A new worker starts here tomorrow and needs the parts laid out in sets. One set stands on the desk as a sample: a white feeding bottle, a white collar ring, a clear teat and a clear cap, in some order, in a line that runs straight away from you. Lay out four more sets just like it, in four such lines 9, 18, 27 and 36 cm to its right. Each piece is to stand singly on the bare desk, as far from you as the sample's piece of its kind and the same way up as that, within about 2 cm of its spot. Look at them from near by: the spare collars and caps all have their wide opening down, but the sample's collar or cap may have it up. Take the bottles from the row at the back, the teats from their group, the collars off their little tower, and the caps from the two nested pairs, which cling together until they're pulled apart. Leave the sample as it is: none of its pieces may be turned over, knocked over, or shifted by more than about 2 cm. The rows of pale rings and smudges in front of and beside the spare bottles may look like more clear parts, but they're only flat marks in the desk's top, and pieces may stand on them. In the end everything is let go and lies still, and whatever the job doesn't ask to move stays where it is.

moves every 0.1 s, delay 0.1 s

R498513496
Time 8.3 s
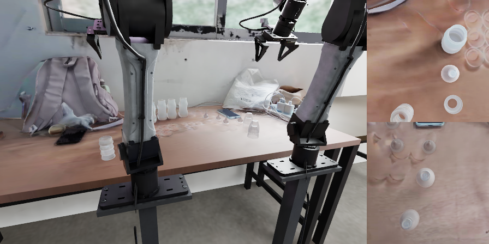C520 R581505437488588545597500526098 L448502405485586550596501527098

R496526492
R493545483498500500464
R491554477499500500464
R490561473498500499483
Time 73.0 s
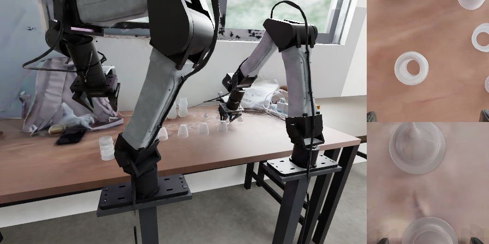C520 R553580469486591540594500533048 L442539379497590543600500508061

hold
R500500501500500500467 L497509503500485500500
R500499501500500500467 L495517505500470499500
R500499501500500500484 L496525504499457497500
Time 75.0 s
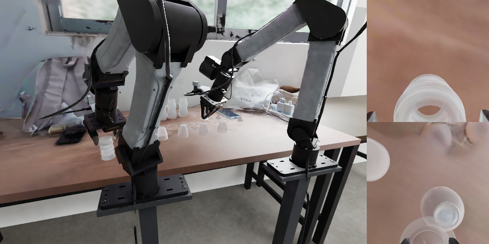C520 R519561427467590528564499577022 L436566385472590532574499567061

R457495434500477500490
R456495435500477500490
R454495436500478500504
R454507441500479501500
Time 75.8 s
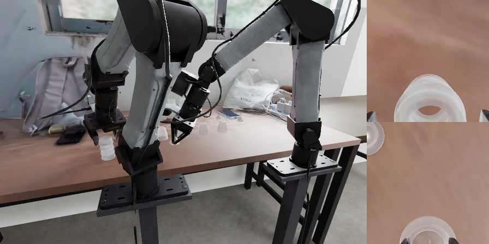C520 R490570389457590509521500598022 L436566385472590532574499567061

R505534490500497496490
R506519492500498497490
R503508492500498499504
R503503493
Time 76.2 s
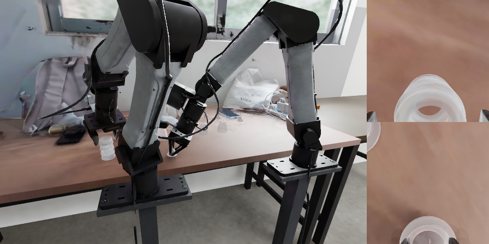C520 R489579388458590509520500598022 L436566385472590532574499567061

R503503493500498499490
R503502493
R503502493500498499504
R503502495
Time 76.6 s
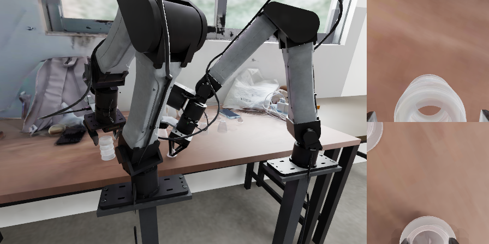C520 R490579387458590508520500598022 L436566385472590532574499567061

R502501497500499500490
hold
R500499499500499500504
hold
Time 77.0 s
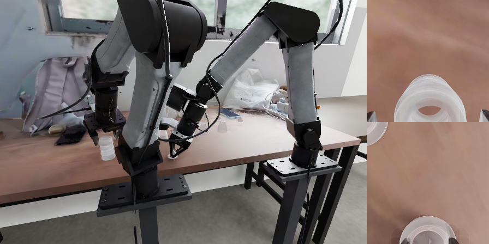C520 R490580387459591508519500598022 L436566385472590532574499567061

R500499499500499500532 L500499500500500500467
R500499500500499500532 L500499500500500501467
R499499500500499500517 L500499500500500501486
L500499500500500500492
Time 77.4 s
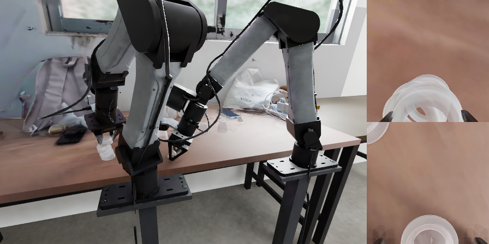C520 R490580386459591508519500598053 L436566385472590532574499567037

L499499500500500500492
L499499500500500500492
R499491500501500503500
R499484500501500505500
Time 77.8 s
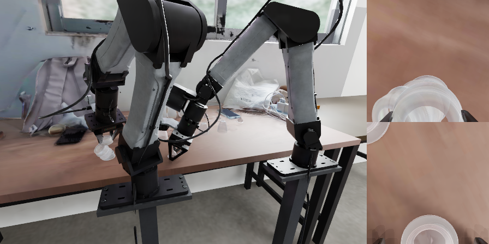C520 R490580386459591508518500598053 L436566385472590532574499567037

R500468501500501505500 L500493500503500503490
R500453503499502504500 L500486500507500506490
R506444514488511506500 L505474503508501503490
R506436527479520511500 L512470505506502498490
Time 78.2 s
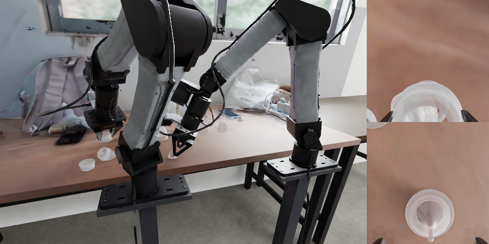C520 R494574386461592506518501598053 L435562386468588536574499567037

R513443537470528513500 L531469519509507487490
R516452536466530514500 L547466536516512481490
R518459531463530513500 L561469545521515474490
R518459529462530513500 L569473547522515470490
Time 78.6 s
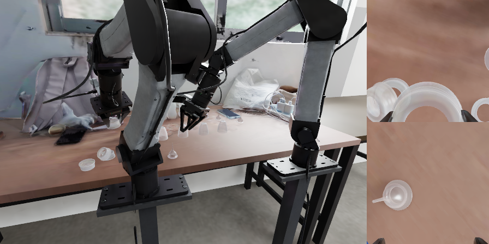C520 R502560399455589494545528585053 L444552392481586547579486559037

R516456530463530514509 L573475546521516467490
R516455531463530515509 L575474546521516465490
R517454532463530515500 L575474545520517464490
R518454533464530515500 L576475542518517463490
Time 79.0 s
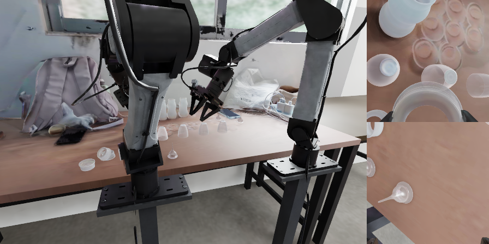C520 R512552410444580479566559547061 L465543409514572568580452535037

R518456535464529514500 L577480536515518462490
R519460536463529513500 L577488530510519461490
R519463538463530513500 L576495526506520461490
R520463539463530513500 L574498525504520463490
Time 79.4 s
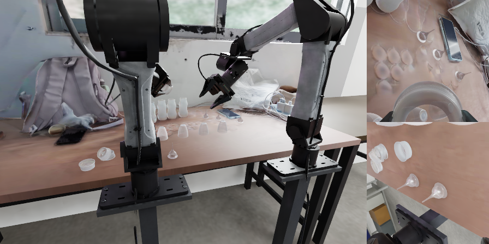C520 R522542422428565474567574499061 L487529428548538579565424497037

R522462539463530512500 L572500524502521464490
R523463541463530512500 L569504524499521465490
R523463542464531512500 L556511519495518470490
R524464543463531512500 L545512516492515476490
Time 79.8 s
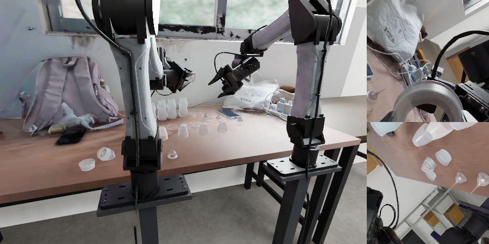C520 R531533434415548479552570451061 L511522441572500569533412465037

R523466539464529511500 L526506510492509484490
R522469536466527510500 L512502505493505491490
R514478524475518507500 L503502500494503496490
R507485514484510505500 L502502499497502498490
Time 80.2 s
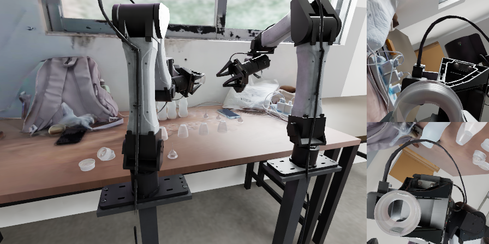C520 R539525444407536492528552419061 L519523445578491562516407467037

R502491509491505504500 L502503499
R502494508495503503500 L502504499
R502494507496503503500 L501504499
R502495507498502503500 L501503499
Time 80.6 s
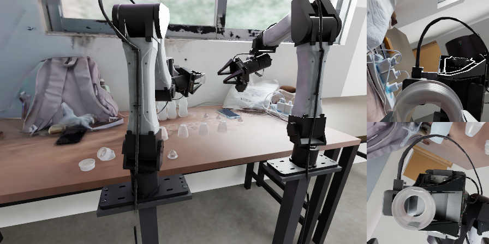C520 R539523446406534493523545413061 L519523445578491562514406469037

R502496505498502502500 L501502499
R502497504
R501498502
hold
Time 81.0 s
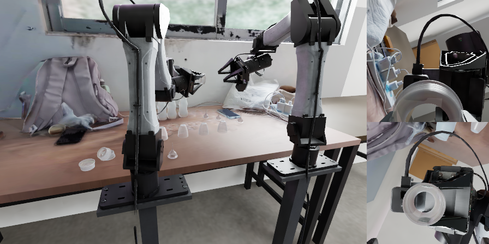C520 R540522447405532494520543412061 L519524444579491561514406469037

hold
hold
R488502498
R476503497
R459507489497499499500
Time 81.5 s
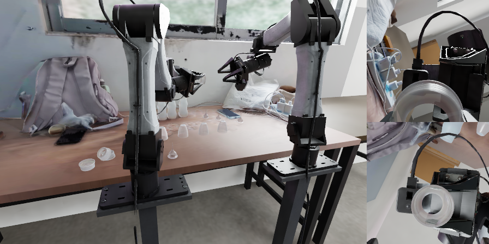C520 R539522450405531496519548414061 L520524444579491561514406469037

R447506480492499499500
R454505480490501498500
R466508482487504496500
R484508488488505495500
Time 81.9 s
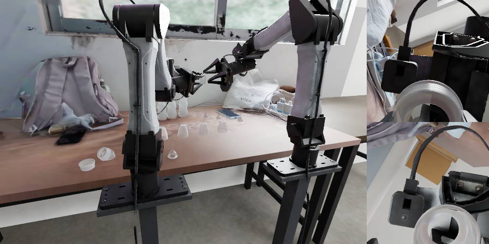C520 R523522448404528493521552417061 L520524444579491561514406469037

R493507491491504495500
R494505489495501497500
R494504489498500497500 L501501499
R494503488 L501500499
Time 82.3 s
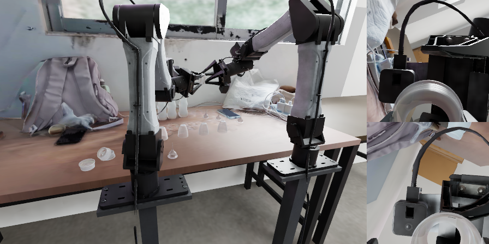C520 R521523448405530495518544412061 L519524445578491562514406469037

R494503488 L501501499
R494502489 L501500499
R494502490
R494501491499497501500
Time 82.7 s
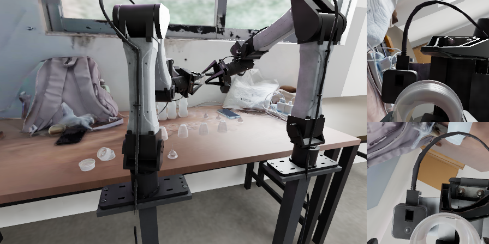C520 R522524448406533498517544412061 L519524445579491561514406469037

R494501491499497501500
R494501491499496501500
R494500491499496501500
R495500491499496501500
